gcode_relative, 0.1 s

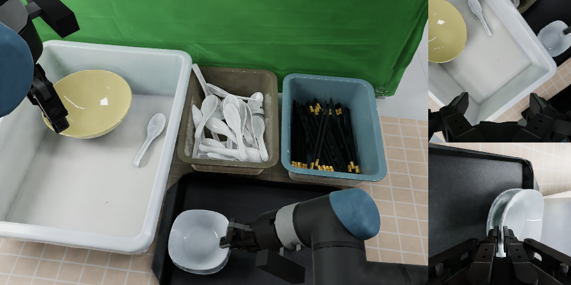R 274 6 58, 3 64 -77, 3 77 64, 6. L 334 303 351, 0 -2 -100, -64 -77 1, 85. Camera 4 -2 792, 57 8 -82, 14 -99 0

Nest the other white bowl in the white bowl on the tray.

T1 G91 G1 X0.0 Y0.0 Z0.0 A0.0 B0.2 C0.0 S17.4
